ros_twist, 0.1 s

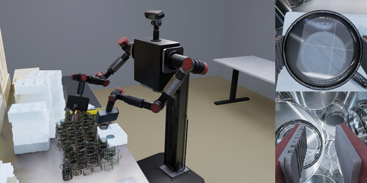R 586 -172 150, 40 30 -87, 59 -80 0, 22. L 400 -110 82, -2 -51 -86, -100 9 -3, 54. Base. Camera 1166 1459 964, -52 -78 -34, -83 56 0

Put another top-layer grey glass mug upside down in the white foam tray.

right_twist: {linear: {x: 0.000, y: -0.001, z: -0.010}, angular: {x: 0.00, y: 0.00, z: 0.00}}
right_gripper: {position: 0.022}
left_twist: {linear: {x: 0.007, y: 0.010, z: -0.017}, angular: {x: -0.03, y: 0.01, z: 0.02}}
left_gripper: {position: 0.044}
cmd_vel: {linear: {x: 0.000, y: 0.000}, angular: {z: 0.00}}
